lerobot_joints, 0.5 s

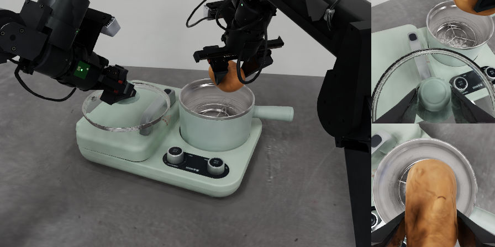R joints 25 119 127 -71 -3 -1, 447 -87 200, 35 19 -92, 46 -89 -1, 47. L joints -30 77 66 -29 3 2, 345 97 220, 62 -42 -66, -54 -84 1, 31. Camera -220 -85 562, 81 10 -58, 13 -99 0
{"right_j1.pos": 25.0, "right_j2.pos": 118.6, "right_j3.pos": 126.7, "right_j4.pos": -71.3, "right_j5.pos": -3.1, "right_j6.pos": -1.2, "right_grip.pos": 51, "left_j1.pos": -30.2, "left_j2.pos": 76.9, "left_j3.pos": 66.2, "left_j4.pos": -28.9, "left_j5.pos": 3.4, "left_j6.pos": 1.5, "left_grip.pos": 34}

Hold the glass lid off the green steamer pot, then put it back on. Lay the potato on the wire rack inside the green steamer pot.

{"right_j1.pos": 26.6, "right_j2.pos": 121.2, "right_j3.pos": 131.2, "right_j4.pos": -73.6, "right_j5.pos": -2.1, "right_j6.pos": 0.2, "right_grip.pos": 3, "left_j1.pos": -30.3, "left_j2.pos": 76.5, "left_j3.pos": 66.4, "left_j4.pos": -28.9, "left_j5.pos": 2.9, "left_j6.pos": 1.9, "left_grip.pos": 0}
